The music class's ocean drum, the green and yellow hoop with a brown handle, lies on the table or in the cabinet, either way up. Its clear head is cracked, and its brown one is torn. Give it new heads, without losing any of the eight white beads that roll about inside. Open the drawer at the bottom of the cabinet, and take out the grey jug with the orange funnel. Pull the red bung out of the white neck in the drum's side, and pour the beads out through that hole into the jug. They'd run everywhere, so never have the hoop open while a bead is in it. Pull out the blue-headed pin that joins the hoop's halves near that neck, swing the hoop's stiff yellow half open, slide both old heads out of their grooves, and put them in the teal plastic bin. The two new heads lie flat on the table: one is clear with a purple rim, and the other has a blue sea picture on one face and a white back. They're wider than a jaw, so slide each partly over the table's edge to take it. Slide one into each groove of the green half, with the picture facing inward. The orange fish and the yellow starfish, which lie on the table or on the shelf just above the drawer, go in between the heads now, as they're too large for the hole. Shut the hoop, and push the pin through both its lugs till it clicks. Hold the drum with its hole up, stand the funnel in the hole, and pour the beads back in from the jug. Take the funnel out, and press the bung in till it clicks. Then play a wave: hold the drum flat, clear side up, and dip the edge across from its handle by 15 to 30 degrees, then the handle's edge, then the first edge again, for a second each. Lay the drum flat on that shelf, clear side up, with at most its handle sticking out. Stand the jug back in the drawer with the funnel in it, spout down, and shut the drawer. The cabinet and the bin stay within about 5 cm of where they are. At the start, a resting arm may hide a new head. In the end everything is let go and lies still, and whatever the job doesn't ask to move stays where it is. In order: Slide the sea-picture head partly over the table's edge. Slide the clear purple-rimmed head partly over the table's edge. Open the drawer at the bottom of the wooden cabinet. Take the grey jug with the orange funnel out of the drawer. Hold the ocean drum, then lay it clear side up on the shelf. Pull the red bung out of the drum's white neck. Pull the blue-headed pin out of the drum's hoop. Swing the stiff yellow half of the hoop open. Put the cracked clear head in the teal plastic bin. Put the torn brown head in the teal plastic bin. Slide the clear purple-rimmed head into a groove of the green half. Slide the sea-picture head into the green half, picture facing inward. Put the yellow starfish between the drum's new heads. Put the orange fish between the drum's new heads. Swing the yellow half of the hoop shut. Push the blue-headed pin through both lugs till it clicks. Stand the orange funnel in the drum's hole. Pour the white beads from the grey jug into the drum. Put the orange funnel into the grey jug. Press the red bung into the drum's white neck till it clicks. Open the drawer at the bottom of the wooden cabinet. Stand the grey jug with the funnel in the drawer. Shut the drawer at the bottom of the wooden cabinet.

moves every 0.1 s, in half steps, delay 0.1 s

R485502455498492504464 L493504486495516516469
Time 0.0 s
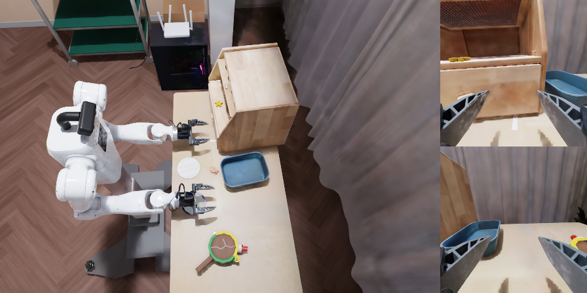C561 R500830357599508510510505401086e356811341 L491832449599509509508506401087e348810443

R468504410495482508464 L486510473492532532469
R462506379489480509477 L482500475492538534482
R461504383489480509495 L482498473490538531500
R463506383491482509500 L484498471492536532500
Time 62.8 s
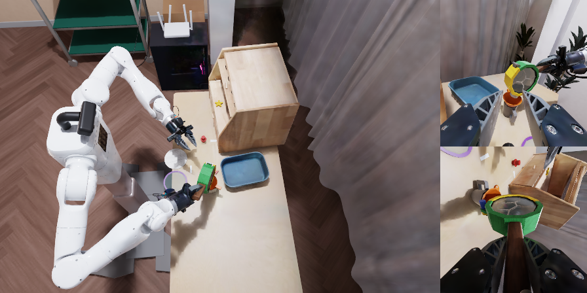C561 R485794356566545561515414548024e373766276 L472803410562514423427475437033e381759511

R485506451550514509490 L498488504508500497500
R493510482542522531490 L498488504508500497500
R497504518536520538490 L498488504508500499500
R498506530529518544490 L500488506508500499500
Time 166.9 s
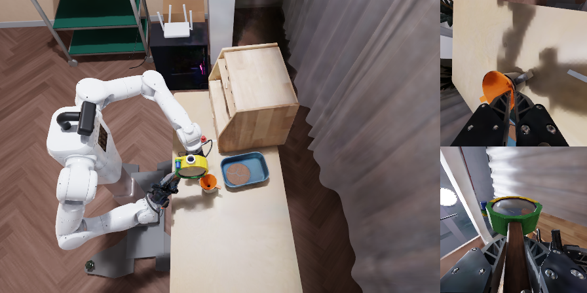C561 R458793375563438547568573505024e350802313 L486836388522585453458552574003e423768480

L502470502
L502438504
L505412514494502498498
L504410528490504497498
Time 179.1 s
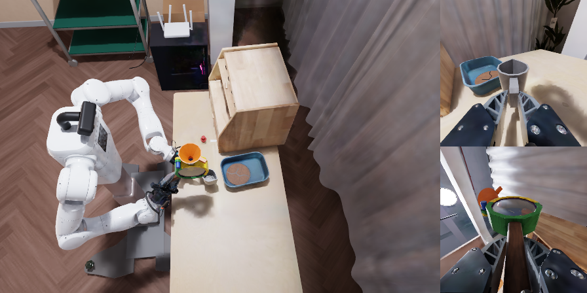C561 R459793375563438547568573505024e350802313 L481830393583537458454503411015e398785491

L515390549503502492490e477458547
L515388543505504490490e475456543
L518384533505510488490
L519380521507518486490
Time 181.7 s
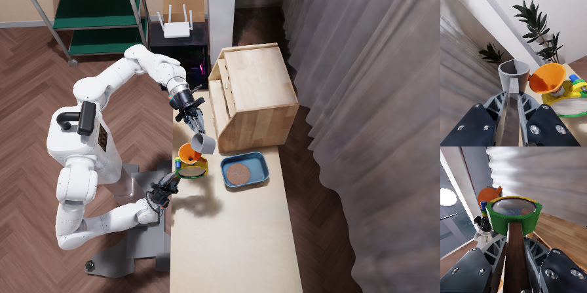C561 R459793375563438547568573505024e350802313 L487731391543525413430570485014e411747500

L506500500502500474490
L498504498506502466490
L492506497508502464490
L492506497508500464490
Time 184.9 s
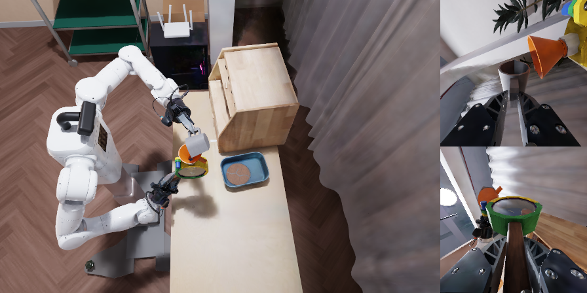C561 R459793375563438547568573505024e350802313 L482729390550487414533594506014e400754506

hold
hold
hold
L512502507494500524490
L521504513491498548490
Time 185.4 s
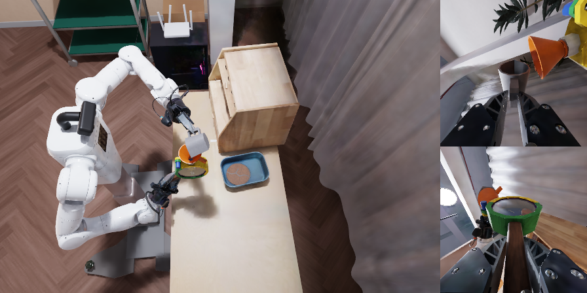C561 R459793375563438547568573505024e350802313 L482730390550490414525597503014e401753506

L527496520491496552490
L525494520489496551490
L520498525487496551490
L514502531485498551490
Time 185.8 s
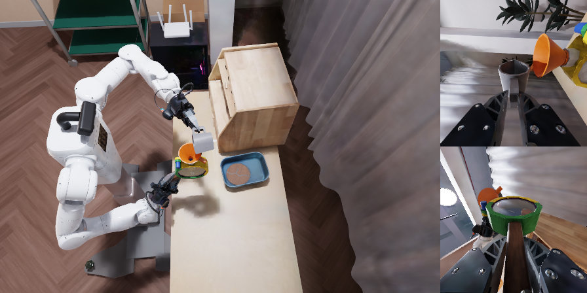C561 R459793375563438547568573505024e350802313 L486731394553504416485599495014e401751506

L505506542483498549490
L501506550481498549490
L499510550479498551490e475508510
L499512548479496549490e475510508
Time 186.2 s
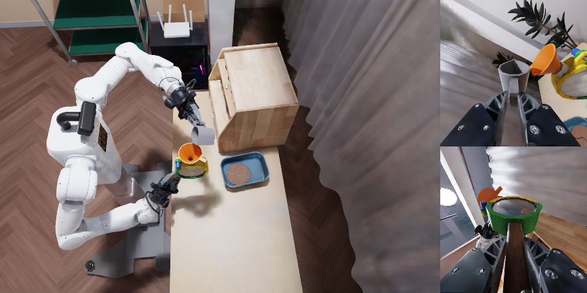C561 R459793375563438547568573505024e350802313 L486734402551512415449584482014e397751508

L495526542479492549490
L496540538477488547490
L491572519477480543490
L492592505481474539490
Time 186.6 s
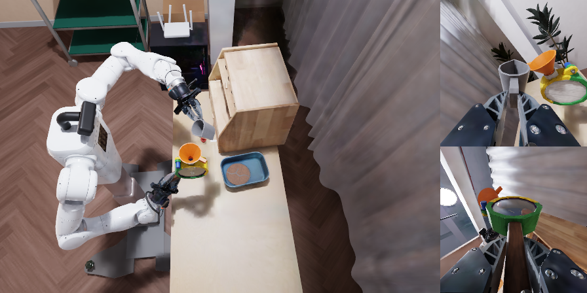C561 R459793375563438547568573505024e350802313 L486742410555515418427557462014e391753510

L485608489484474533490
L485610483486472527490
L481616479486472527490
L483612479484472527490
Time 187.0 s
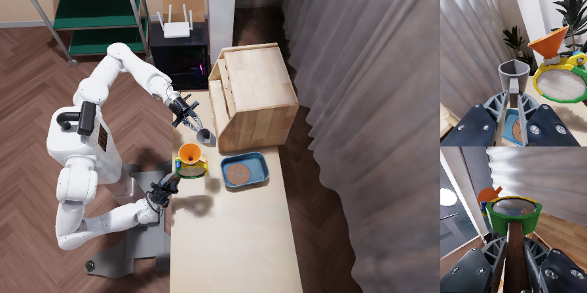C561 R459793375563438547568573505024e350802313 L484765409569519430429535440014e386757510

L483612479484472527490e503562482
L483610479486472527490e506572476
L487604479484472525490
L487606477484472525490
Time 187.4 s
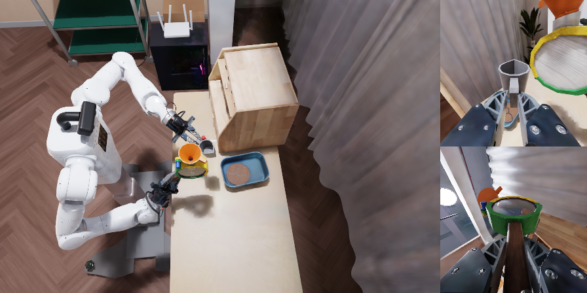C561 R459793375563438547568573505024e350802313 L482788406579527445440515422014e386769506

L488610473486476523490
L490610471491480519490
L494608466493488514490
L495608460495492508490
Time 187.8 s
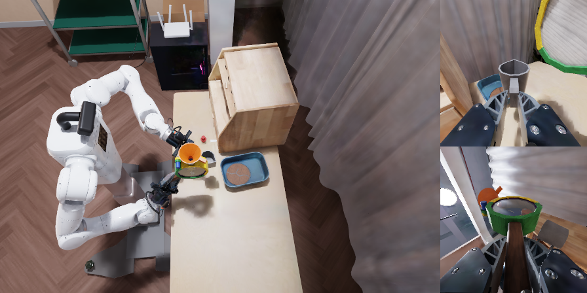C561 R459793375563438547568573505024e350802313 L480810400582534454451502413014e387783497

L497608460500496504490e495562448
L495608454e493558445
L499604456
L497604456502500504490
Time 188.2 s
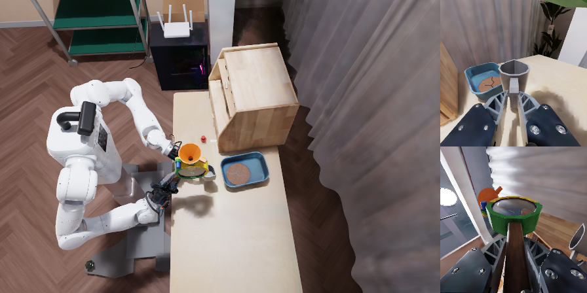C561 R459793375563438547568573505024e350802313 L480831391583535456453501412014e387794487

L496594464
L498580470
L499558484
L499542490
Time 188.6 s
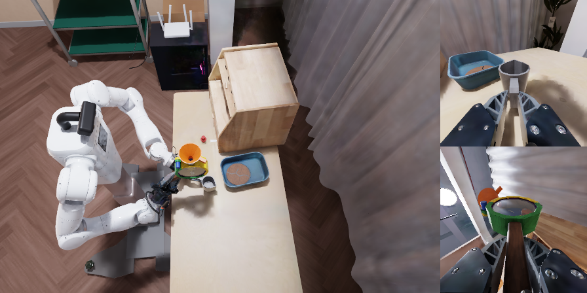C561 R459793375563438547568573505024e350802313 L479847385582537456453501412014e388800480

L500520494
L498506496
L498504498
L496504498
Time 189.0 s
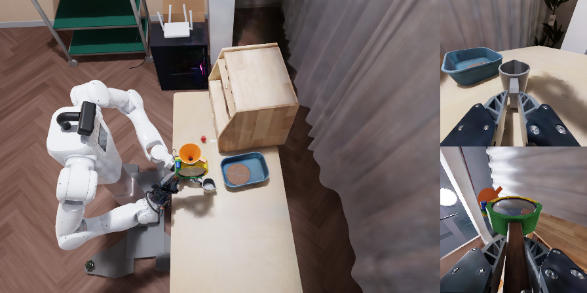C561 R459793375563438547568573505024e350802313 L480849385582536456453501412014e388801478

L496504498
L496504498
L498504498
L498504498
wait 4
L498502500500500500515
L498500500500500500515
L500498500500500500512
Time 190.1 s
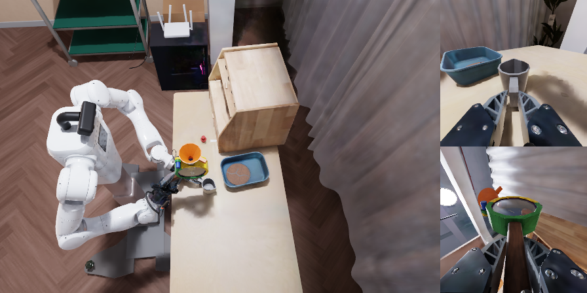C561 R459793375563438547568573505024e350802313 L479850384582537456452501412026e388801478

L506492502
L506492500
L504494500
L502496500
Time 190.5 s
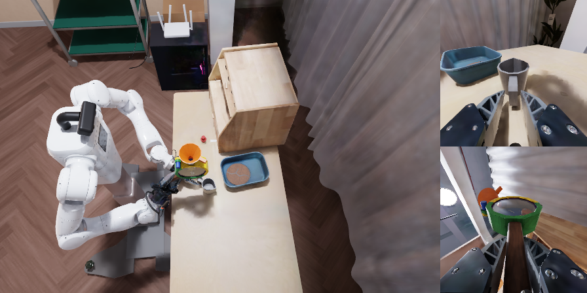C561 R459793375563438547568573505024e350802313 L479850384582537456452501412027e388800479

L481476515502502498500
L458456527504504498500
L472444524514514495500
L497434514525526492500
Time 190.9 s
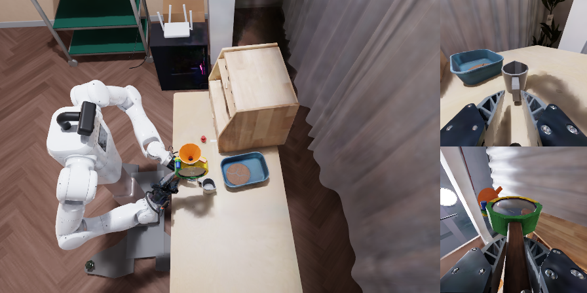C561 R459793375563438547568573505024e350802313 L474843389580539454448506415027e387796485

L513430513529530488500
L511434511529528488500
L509438511529528490500
L511436511529530490500
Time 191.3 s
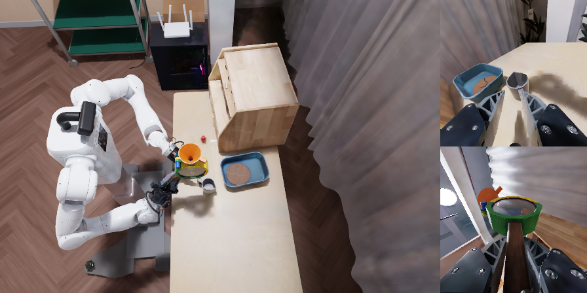C561 R459793375563438547568573505024e350802313 L477830391572544447433527431027e392786493

L513436513529528490500
L511434513529528490500e521452523
L507432512527530490500e519452521
L511426513527528488500
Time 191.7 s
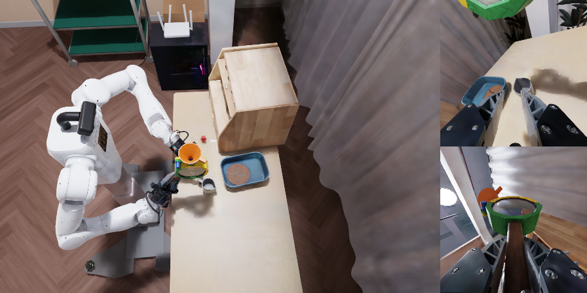C561 R459793375563438547568573505024e350802313 L479817394563551441422544455027e398775499

L507422512527530488500
L499420508527532490500
L495416510527530490500
L492410505525532490500
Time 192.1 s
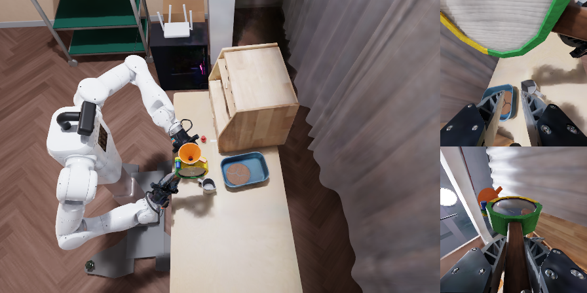C561 R459793375563438547568573505024e350802313 L479800396553558439419556483027e403762502

L490408505523532489500
L492408505523532489500
L494406508525532490500
L494404508525532490500
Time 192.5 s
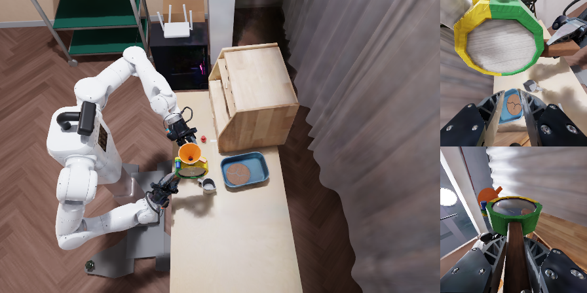C561 R459793375563438547568573505024e350802313 L476784397543566438421561510027e407751502

L494404506523532489500e529456484
L496404506523532489500e533458478
L496402504523530489500
L496402502523530489500
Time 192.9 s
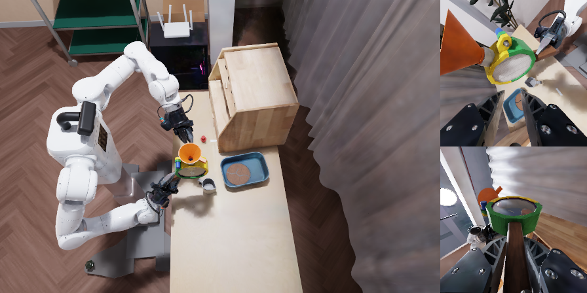C561 R459793375563438547568573505024e350802313 L472762398531575442433561543027e414739497

L493402492523532489500
L491404483521532489500
L488406461521530489500
L488408443521528491500e531404424
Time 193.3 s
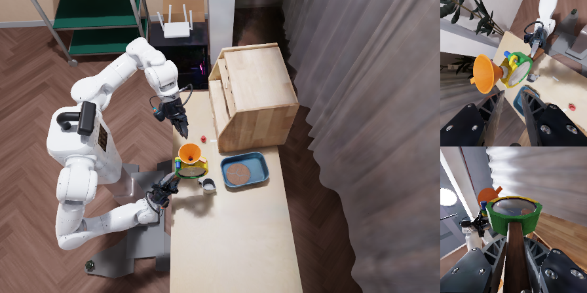C561 R459793375563438547568573505024e350802313 L470743394523583449451555567027e421727489

L492444461512518495500e513432453
L506486494
L506506504
hold
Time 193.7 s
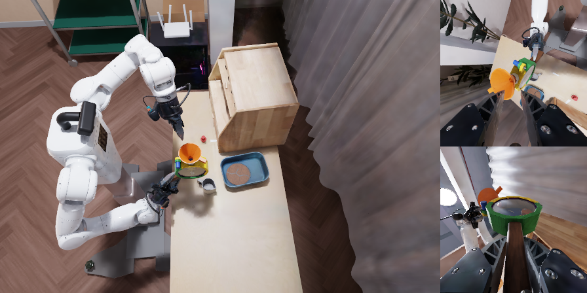C561 R459793375563438547568573505024e350802313 L468736389521585451458553574027e424718482

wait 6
L503518492
L505534482
L503542478
L505538478e494484500
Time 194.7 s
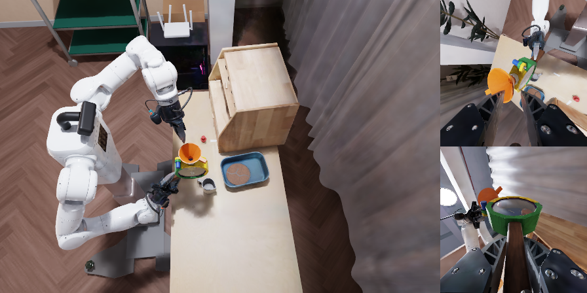C561 R459793375563438547568573505024e350802313 L470741386521585452458553574027e424718481

L505526484e488474501
L504518494
L500508496
hold
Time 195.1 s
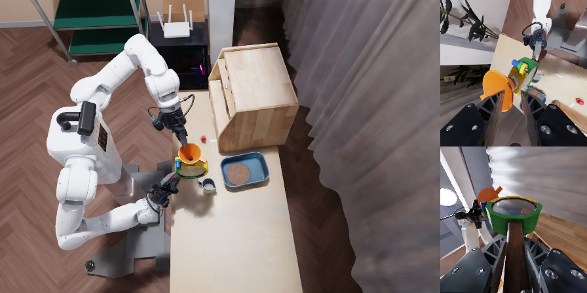C561 R459793375563438547568573505024e350802313 L471745384521585452458552574027e424716481

hold
hold
L498500498498498500473
L500500500498498500473
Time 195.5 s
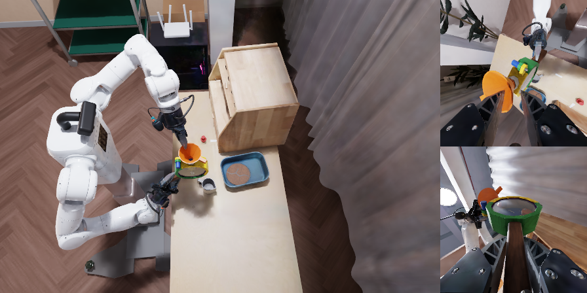C561 R459793375563438547568573505024e350802313 L471745384521585452457553574015e424716481

L500500502500500500485
hold
hold
hold
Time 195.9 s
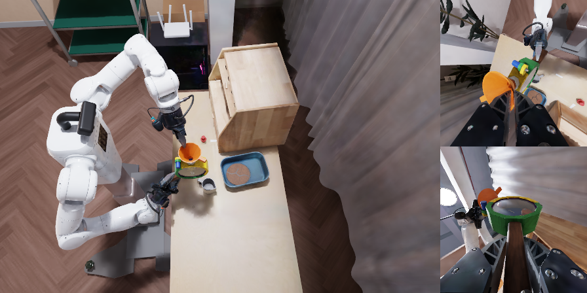C561 R459793375563438547568573505024e350802313 L471745384522585451458553573003e424716481

L500486500
L502472500
L504458506
L505452514500500498498e480462501
L508482557503498490498e460476537
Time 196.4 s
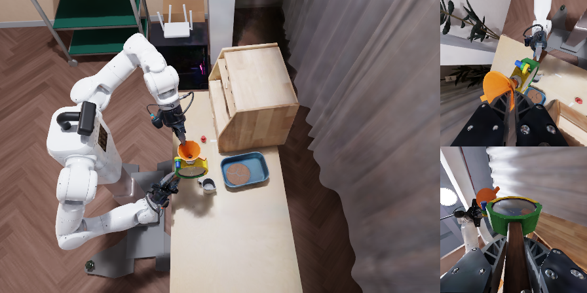C561 R458792375563438546568573505024e350802313 L470738385521585452458552574003e421715483

L516518595505496484498
L510566587503496490498
L506592557496498494498
L504614530494500500498
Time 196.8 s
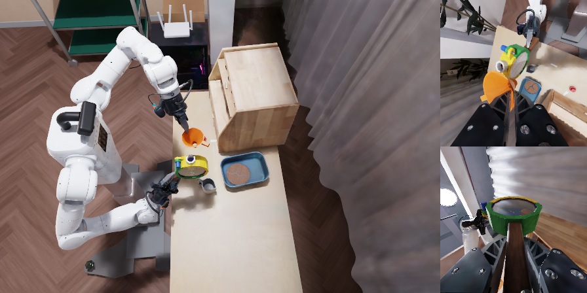C561 R458792375563438547568573505024e350802313 L474748401530583453460556573003e414718493

L505616514490500501498
L504618506490502501498
L504618506490500503498
L502618504488500503498
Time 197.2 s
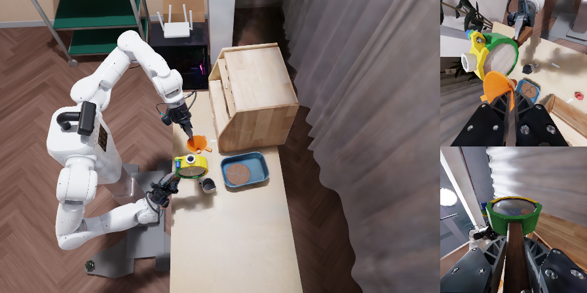C561 R458793375563438547568573505024e350802313 L476772404530579447460561569003e410730500

L504620506488500503498
L504620502490500503498
L506618498492500503498e502560502
L513612483498500504498e523556483
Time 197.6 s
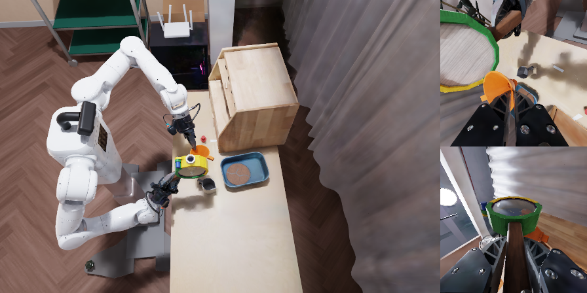C561 R458793375563438547568573505024e350802313 L478796404529576441460565564003e410740501

L520604465502500504498
L528592444510502503498
L532588434518500503498
L530576436518500501498
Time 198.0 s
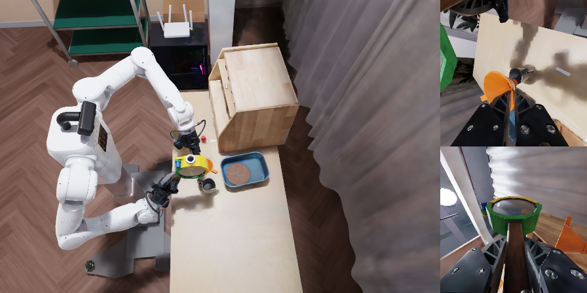C561 R458793375563438547568573505024e350802313 L483816394527580446459560569003e419749493

L525574450516500501498
L516568475508500501498
L506560492e505538480
L504558502e499538490
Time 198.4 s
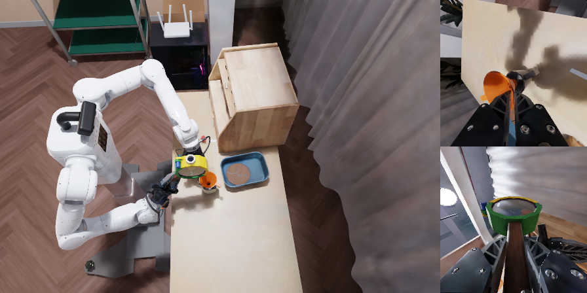C561 R458793375563438547568573505024e350802313 L486830388526584452459554573003e427754482

L500550496
L502528498
L500510500
hold
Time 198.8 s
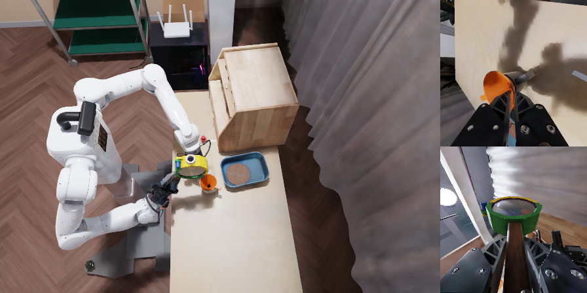C561 R458793375563438547568573505024e350802313 L486836387526584452459555573003e427758481

hold
L502500500500500500538
L502500500500500500538
L500500500500500500528
L500500500500500500508
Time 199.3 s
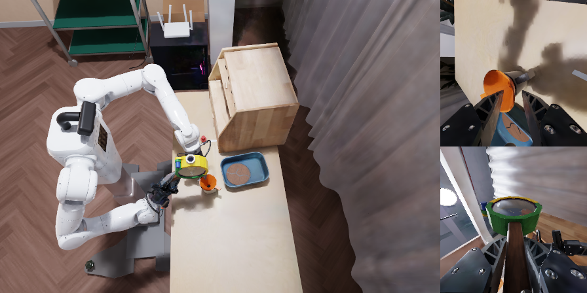C561 R458793375563438547568573505024e350802313 L486836387526584452459555573039e427758481

hold
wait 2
L493476514500498500500
L484454529498496502500
L485458543486480507500
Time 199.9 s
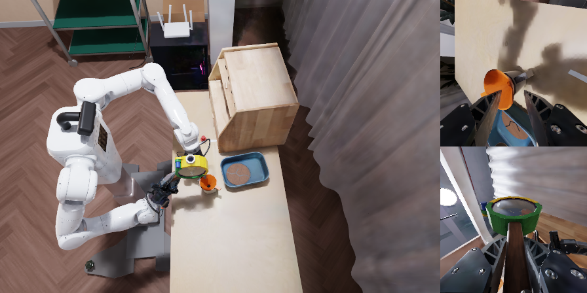C561 R458793375563438547568573505024e350802313 L485832390526584452457555572039e424757485

L489476547475466514500
L489494549473462516500
L491494546473462516500
L489496547473462516500
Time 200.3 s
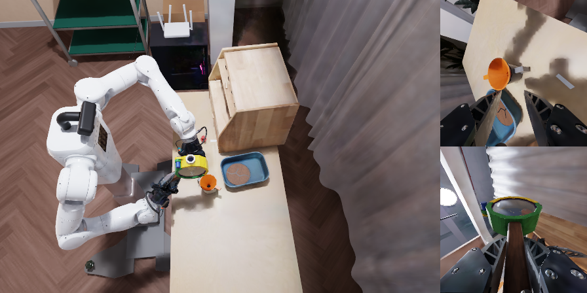C561 R458793375563438547568573505024e350802313 L482830400531577444434560546039e415757495

L493494548473462516500
L493496548473462516500
L495496548473462516500
R507508514500498502490 L492508558471462516500
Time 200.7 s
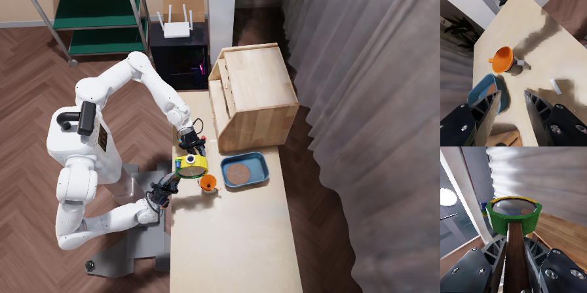C561 R458793375563438547568573505024e350802314 L481829411538570439418556513039e403759503

R512514527 L492518566471460516500e434512528
R514514535500496500490 L489526571473460518500e436510524
R516514533 L492520568473460516500
R516514533500496500490 L496522570473460516500
